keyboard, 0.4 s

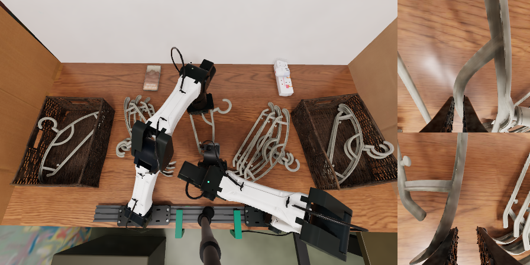R 59 694 143, 16 81 56, 98 -19 -1, 17. L 12 670 342, 14 99 -2, 98 -14 13, 11. Camera 791, -1 93 36, 100 1 0

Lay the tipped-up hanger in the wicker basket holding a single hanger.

R> d2 L> w1 x11
